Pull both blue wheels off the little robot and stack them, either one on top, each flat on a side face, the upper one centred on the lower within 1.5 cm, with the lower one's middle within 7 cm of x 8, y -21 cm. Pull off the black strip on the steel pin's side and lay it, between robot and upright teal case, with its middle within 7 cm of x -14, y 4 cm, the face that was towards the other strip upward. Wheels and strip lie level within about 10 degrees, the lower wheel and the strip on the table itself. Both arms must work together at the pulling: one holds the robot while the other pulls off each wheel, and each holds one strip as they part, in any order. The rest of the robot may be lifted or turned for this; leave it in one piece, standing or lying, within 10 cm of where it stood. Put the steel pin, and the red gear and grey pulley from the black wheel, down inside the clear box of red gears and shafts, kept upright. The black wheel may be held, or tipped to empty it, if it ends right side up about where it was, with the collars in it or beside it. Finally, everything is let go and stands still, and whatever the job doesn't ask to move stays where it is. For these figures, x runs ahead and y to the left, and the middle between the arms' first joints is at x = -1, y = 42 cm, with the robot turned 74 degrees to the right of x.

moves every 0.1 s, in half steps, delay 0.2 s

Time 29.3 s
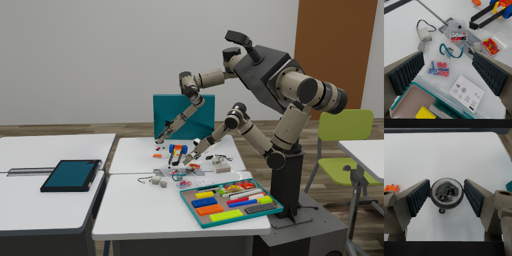C520 R452698739427568497495499600049e490623798 L497680631447573543563500577067e587663606

R505504517500512504490
R508510520500514504490
R509512521500512504490
R507508511501508503490e502490482
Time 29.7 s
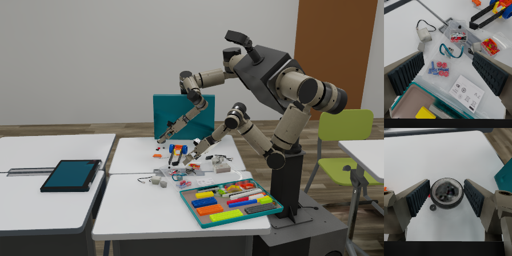C520 R454700744424565505506500600049e491622793 L497680631447573543563500577067e587663606

R502512501e500484483
R497516501
R501514503
R502510501
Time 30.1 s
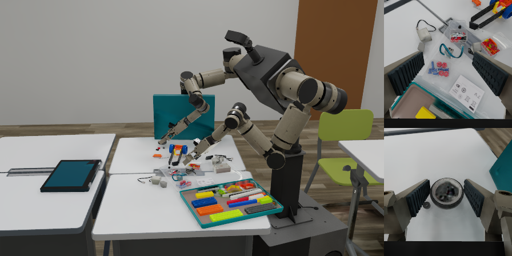C520 R455702746424564508511499599049e492622789 L497680631447573543563500577067e587663606

R500510500
R500508500e500486487
R500506500e499482485
R497502501500500500514
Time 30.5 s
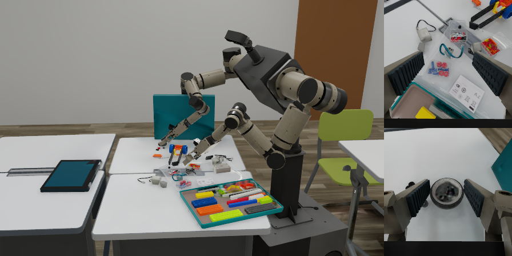C520 R455705746424564509511499599049e492623789 L497680631447573543563500577067e587663606

R500500500500500500511
R500500500500500500508
hold
hold
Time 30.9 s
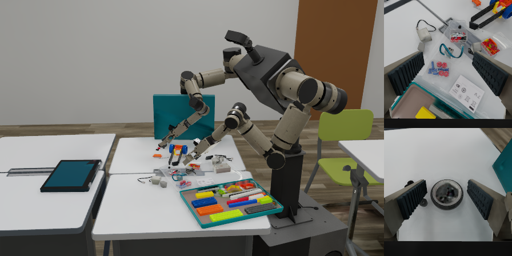C520 R455705746424564508510499599059e492620787 L497680631447573543563500577067e587663606

hold
R500472500
R500444500
R498464499
R498492499
hold
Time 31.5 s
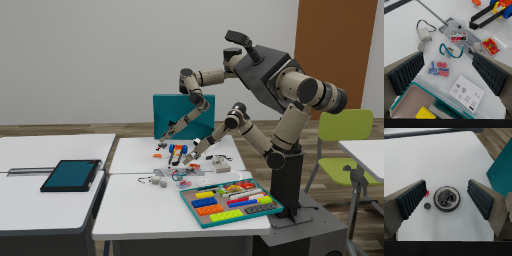C520 R455699746424564509511499599059e491617788 L497680631447573543563500577067e587663606

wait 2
R498496493503490491500
R498494489509478482500
R495492490509476482493
R496490488508476479493
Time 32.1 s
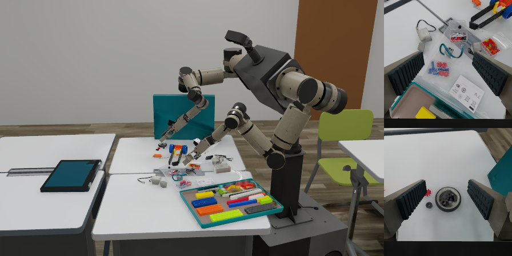C520 R455698745427568505504497600059e490614791 L497680631447573543563500577067e587663606

R496490488509476480491
R493492489509476482495
R495494492508476479493
R495496492508476479495
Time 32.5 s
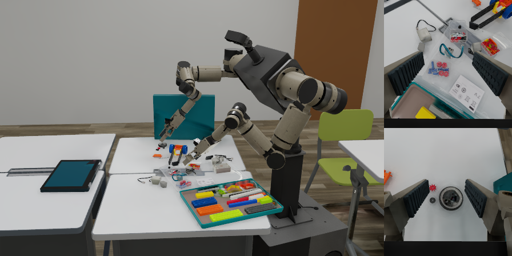C520 R455697742438579498484490598051e487607799 L497680631447573543563500577067e587663606

R495498490509476482494
R495500490509476480500
R495504492509476480494
R496506492509476480495
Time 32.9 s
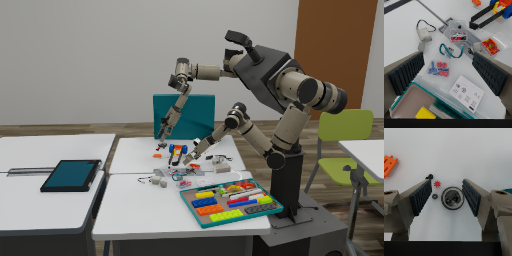C520 R454696740453588493463488592045e485604804 L497680631447573543563500577067e587663606

R496506492507478481494
R496506492506480483500
R498506495504486489500
R500506496503488491495
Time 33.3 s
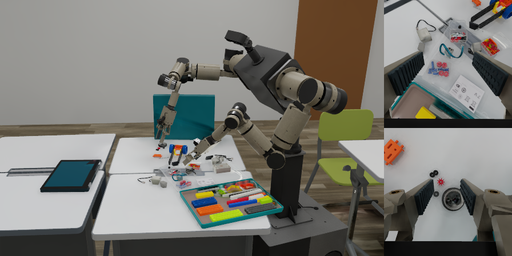C520 R454698738468594491445489583039e485604805 L497680631447573543563500577067e587663606

R500506496506486489500
R500506496506488489500
R500506496503490491500
R500506496503490491500
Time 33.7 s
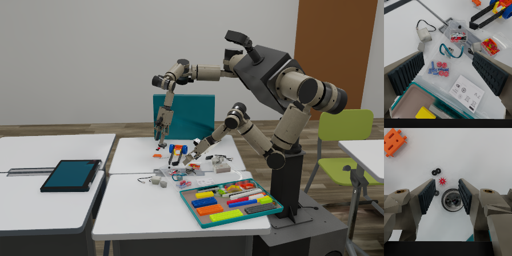C520 R454699737477597492436491576034e486606804 L497680631447573543563500577067e587663606

R501504496503490492500
R501504498502490494500
R499504497503492492500
R500504496503492492500
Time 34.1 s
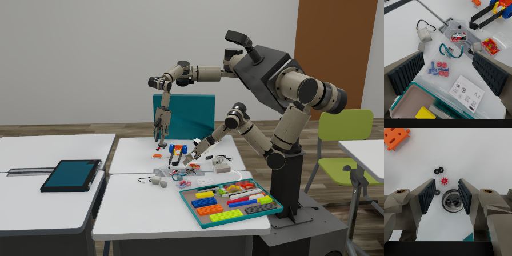C520 R454700737484598493430493571034e486608801 L497680631447573543563500577067e587663606

R501504498504492495500
R501504498504494495494
R500504496503492492494
R499504497503492492495
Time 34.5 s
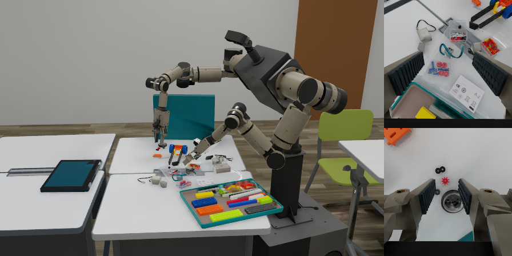C520 R453701736489599495425495566033e487609797 L497680631447573543563500577067e587663606

R499504497502492494500
R501504498502492494500
R501504498503492492500
R499502497501494496500
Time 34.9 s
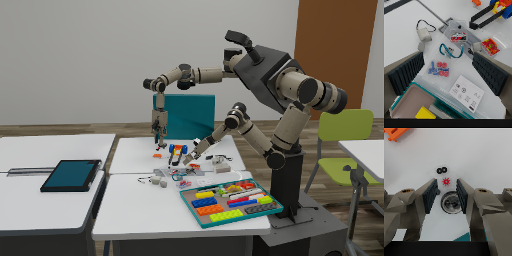C520 R453702736494600496421498561028e488611793 L497680631447573543563500577067e587663606

hold
hold
hold
hold
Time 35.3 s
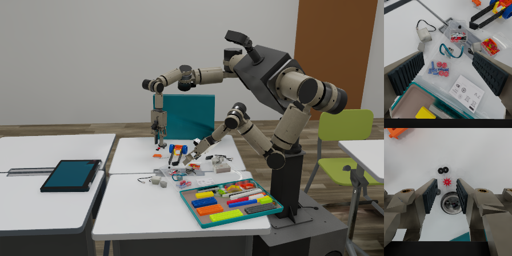C520 R453702735497600497419499559028e489612791 L497680631447573543563500577067e587663606

R500502500500500500494
R500504500500500500494
R500506500
R500506500
R500504500
R500504500
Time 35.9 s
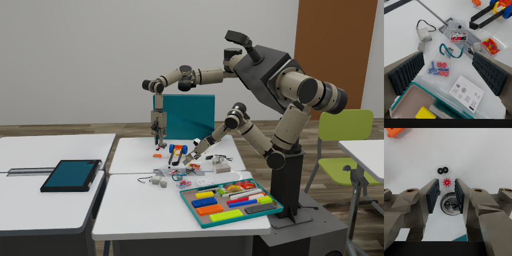C520 R453703735497600497419499559023e490613791 L497680631447573543563500577067e587663606

R500506500
R500506500
R500504500
R500504500
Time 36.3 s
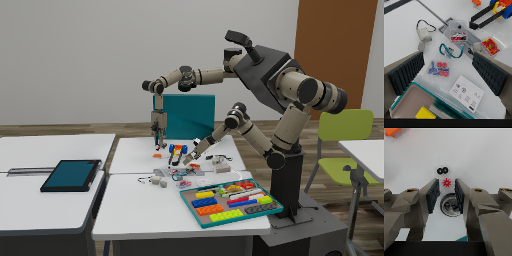C520 R453704735497600497419499559023e490613790 L497680631447573543563500577067e587663606

R500506500
R500506500
R500504500
R499504502
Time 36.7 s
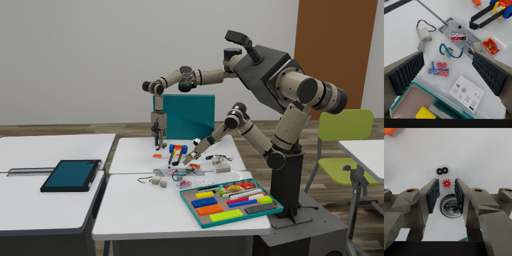C520 R453705735497600497419499559023e490614790 L497680631447573543563500577067e587663606

hold
R502504501
R500506500
R500504500
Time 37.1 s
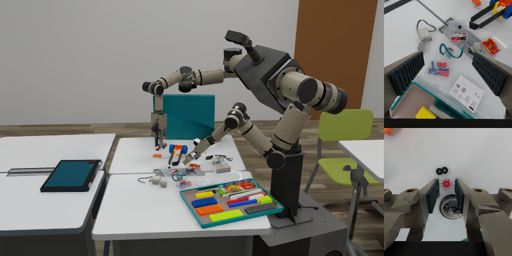C520 R453705735497600497419499559023e490614790 L497680631447573543563500577067e587663606

R500504500
R500504500
R500504500
R500504500
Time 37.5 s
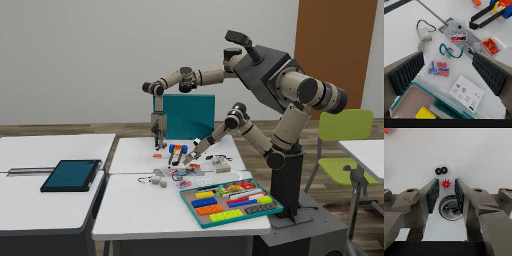C520 R453706736497600497419499559023e490615790 L497680631447573543563500577067e587663606

hold
hold
R500502500
hold
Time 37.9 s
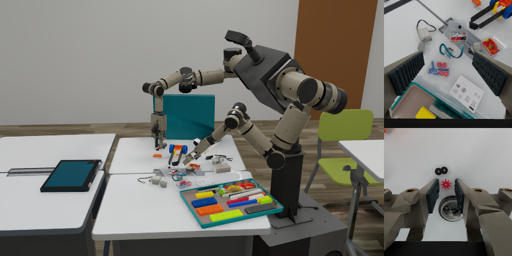C520 R453707736497600497419499559023e490615790 L497680631447573543563500577067e587663606

hold
R500502500
hold
hold
R500502500
hold
hold
R500502500
hold
hold
R500502500
hold
hold
R500502500
hold
R500502500
hold
hold
hold
R500498500
R502496501
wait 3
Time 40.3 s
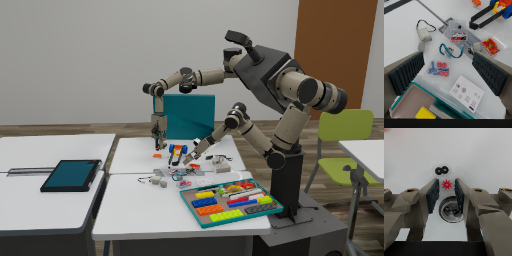C520 R453708736497600497419499559023e490616790 L497680631447573543563500577067e587663606

hold
R498500499
R498502499
R500502500501500498495
R500500500501500498495
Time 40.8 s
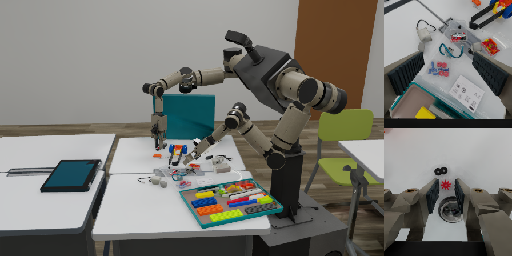C520 R453708736497600497419499559023e490616790 L497680631447573543563500577067e587663606

R498500499500500500494
R498500499500500500494
R500500500500500500494
R500500500500500500494
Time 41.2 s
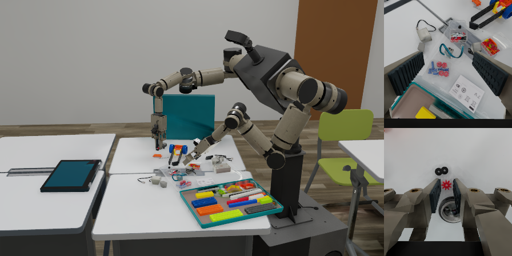C520 R453708735497600497419499559017e491616789 L497680631447573543563500577067e587663606

R500500500500500500495
R500500500500500500495
R500500500500500500495
R500496500500500500507
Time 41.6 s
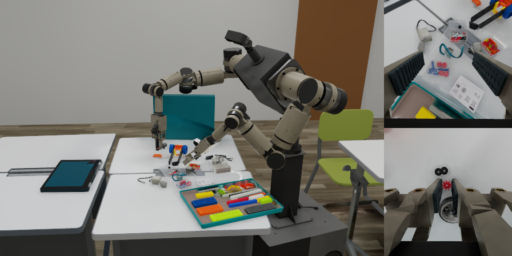C520 R453708735497600497419499559014e491616789 L497680631447573543563500577067e587663606

R500492500
R500486500
R500484500
R500476500
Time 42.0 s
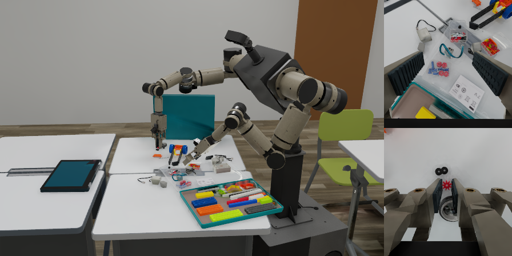C520 R453706735497600497419499559014e490615789 L497680631447573543563500577067e587663606

R500468500
R498482499
hold
hold
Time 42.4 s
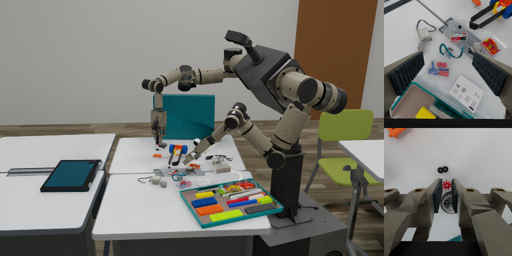C520 R453701736497600497419499559014e489612790 L497680631447573543563500577067e587663606

hold
R516480474497498503500
R531460445494498504500
R534454438492498505500
R535454438492498505500
